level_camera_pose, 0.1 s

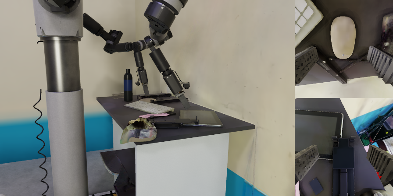R 155 200 952, 52 85 -4, -6 -1 -100, 80. L -8 234 1471, 21 98 3, -10 -1 99, 80. Camera 301, 0 18 98, 100 0 0
R539550488552585496494499400080 L498558618521598503490499599080

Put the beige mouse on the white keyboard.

R539549488552585496494499400080 L498558619521598502490500600080
